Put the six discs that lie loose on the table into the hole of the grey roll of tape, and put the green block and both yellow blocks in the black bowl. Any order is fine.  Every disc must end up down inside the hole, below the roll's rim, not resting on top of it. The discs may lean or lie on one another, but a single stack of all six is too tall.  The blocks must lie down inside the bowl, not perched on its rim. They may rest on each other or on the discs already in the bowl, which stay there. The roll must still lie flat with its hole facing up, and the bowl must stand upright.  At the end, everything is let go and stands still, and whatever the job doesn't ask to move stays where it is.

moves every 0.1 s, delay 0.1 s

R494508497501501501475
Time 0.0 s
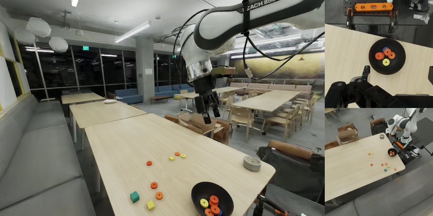C515 R549547365527594478434502425083e630473317

R488516495502502502475
R473534489503503503478
R461548483504505504488
R452560478504506504500
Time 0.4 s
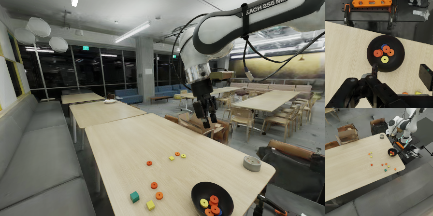C515 R545552364525595480433502426060e629473317

R448566476505506504500
R447568476505507505500
R447568476505507505500
R447567477505508506500
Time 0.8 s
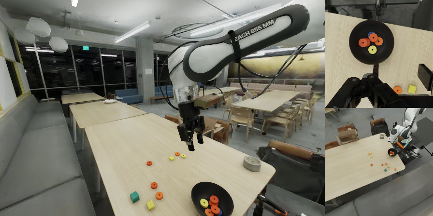C515 R530571357520597484430503429059e622475320

R447566478505508506500
R447566479506508506500
R447567480507508505500
R446567480507507505500
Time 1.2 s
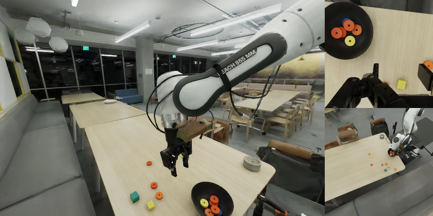C515 R514591350513598488425501434059e611478325

R445568480507507505500
R443567481506507505500
R440566481506507505500
R442562484505507505500
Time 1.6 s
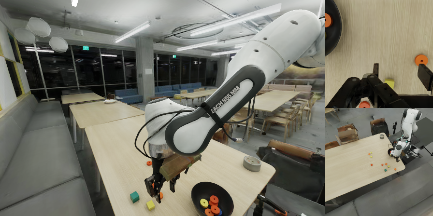C515 R500612343507600494421502438059e597485330

R444558486505506505500
R454546492505506504500
R462535496505505504500
R474520501504504503500
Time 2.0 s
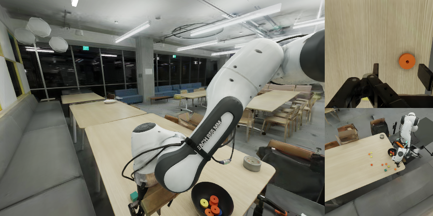C515 R487629337503600497418501442059e584495332

R482508504503503502500
R488501506502502502500
R491498507
R493498506
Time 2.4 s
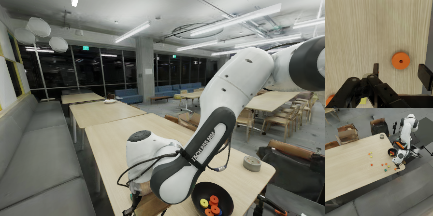C515 R483632336501600498417500444059e580499332

R495499505
R496499504
R497500502
R498501500
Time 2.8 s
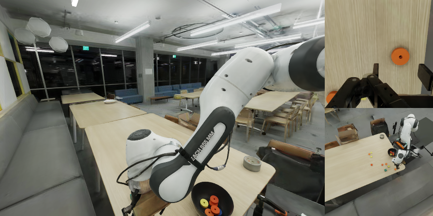C515 R482632337500600500417500445059e580499332

hold
hold
R493505501
R487508502500500501500
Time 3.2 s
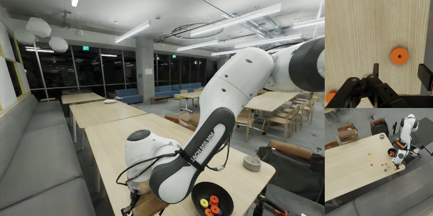C515 R482632337500600500417500445059e579499332

R482514502
R480519502500500502500
R485520501
R490520501
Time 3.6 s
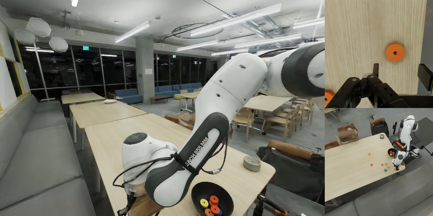C515 R477635338498600500417499445059e576503332

R495520500
R497520500
R499520500
R500519500
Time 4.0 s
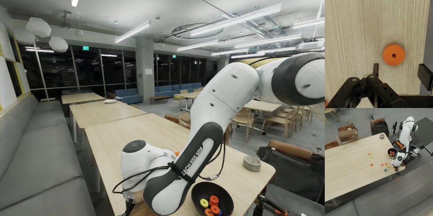C515 R476642338498600500417498445059e573507333

R502514500500500498500
R504509500
R503503500
R502500500
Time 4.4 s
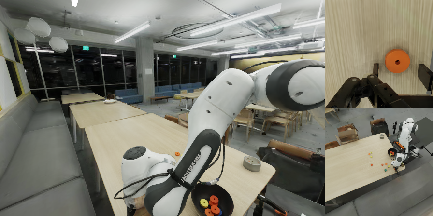C515 R477647338499600500417499445059e571510333

R501498500
R501498500
R502498500
R502498500
R502499500500500498460
R502499500500500498460
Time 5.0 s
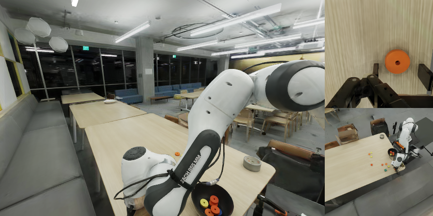C515 R477647338499600500417499445057e571510333

R502499500500500498460
R502499500500500499460
R505488501500500499462
R508477502500500498465
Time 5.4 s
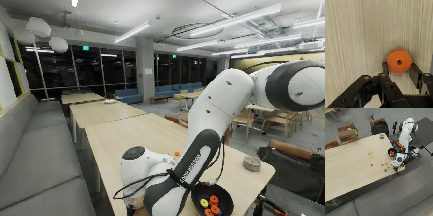C515 R477647338500600500417500445034e571509333

R522468510500501499465
R535461518499502500465
R559460529499503500490
R580461537498503500490
